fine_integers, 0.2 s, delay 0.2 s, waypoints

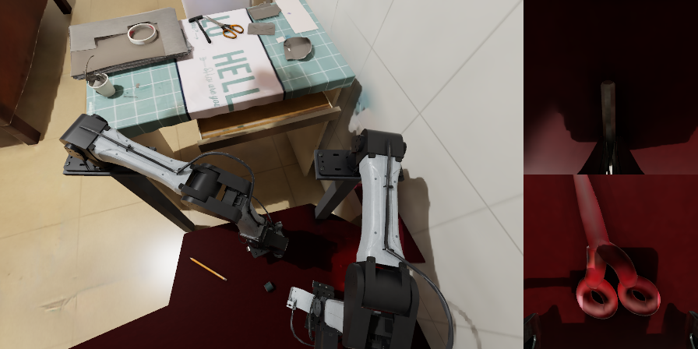R -331 -259 41, 0 -1 -100, 96 -27 0, 90. L -132 -56 13, -1 1 -100, -92 -40 0, 6. Camera -284 -77 957, 43 1 -90, 2 -100 0
-33100,-25902,4109,24960,18999,-108,8950,-13196,-5554,1333,-26252,17150,158,633

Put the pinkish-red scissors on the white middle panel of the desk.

-32714,-25950,1992,24947,18992,-77,8838,-13229,-5649,1363,-26346,16962,153,168
